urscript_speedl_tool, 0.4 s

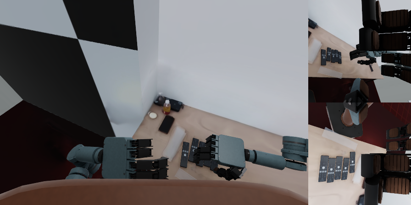R 224 621 228, -6 100 2, 77 6 -63, 60, tips -74 -68 112, -88 -140 119, -64 -151 116, -14 -81 62, 6 -92 53. L -3 454 153, 61 74 29, 76 -65 5, 45, tips -74 76 107, -79 131 114, -56 142 112, -12 83 61, 8 92 53. Base. Camera 938, 0 73 68, 100 0 0

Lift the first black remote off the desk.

speedl(in_tool([0.000, 0.000, 0.000, 0.00, 0.00, 0.00]), a=5) # right
rq_move(150) # right
set_thumb([0.000, 0.000, 0.000]) # right
set_index([0.000, 0.000, 0.000]) # right
set_middle([0.000, 0.000, 0.000]) # right
set_ring([0.000, 0.000, 0.000]) # right
set_little([0.000, 0.000, 0.000]) # right
speedl(in_tool([0.000, 0.000, 0.000, 0.00, 0.00, 0.00]), a=5) # left
rq_move(177) # left
set_thumb([0.000, 0.000, 0.000]) # left
set_index([0.000, 0.000, 0.000]) # left
set_middle([0.000, 0.000, 0.000]) # left
set_ring([0.000, 0.000, 0.000]) # left
set_little([0.000, 0.000, 0.000]) # left
set_base([0.044, -0.024, 0.058])
